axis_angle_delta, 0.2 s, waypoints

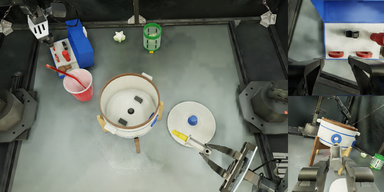R -180 -184 157, 55 84 -1, 79 -52 32, 22. L 298 349 61, 4 -11 -99, -92 -40 0, 43. Camera -317 -14 778, 44 -1 -90, -3 -100 0

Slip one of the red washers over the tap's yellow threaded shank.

right position: 0.0 0.0 0.0; gripper: 0.0
left position: 0.0 0.0 -0.2; rotation: 0.41 0.01 0.91 0.2; gripper: 5.0
